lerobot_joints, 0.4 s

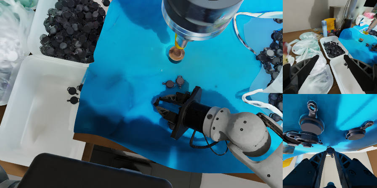R joints -79 -15 36 -126 -144 -10 -20, 266 -48 22, 23 79 -57, -96 27 -1, 24. L joints 133 -63 -167 -128 -18 49 -80, 254 408 217, 75 -31 -59, -37 -93 2, 82. Camera 116 -31 740, 22 5 -97, 22 -98 0
{"right_j1.pos": -79.5, "right_j2.pos": -15.0, "right_j3.pos": 36.1, "right_j4.pos": -126.1, "right_j5.pos": -143.7, "right_j6.pos": -9.8, "right_j7.pos": -19.8, "right_grip.pos": 29, "left_j1.pos": 132.9, "left_j2.pos": -63.1, "left_j3.pos": -166.9, "left_j4.pos": -127.7, "left_j5.pos": -18.4, "left_j6.pos": 49.3, "left_j7.pos": -80.4, "left_grip.pos": 100}

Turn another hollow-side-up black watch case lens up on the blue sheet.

{"right_j1.pos": -78.4, "right_j2.pos": -13.4, "right_j3.pos": 36.5, "right_j4.pos": -128.3, "right_j5.pos": -143.6, "right_j6.pos": -16.4, "right_j7.pos": -20.1, "right_grip.pos": 25, "left_j1.pos": 132.9, "left_j2.pos": -63.1, "left_j3.pos": -166.9, "left_j4.pos": -127.7, "left_j5.pos": -18.4, "left_j6.pos": 49.3, "left_j7.pos": -80.4, "left_grip.pos": 100}
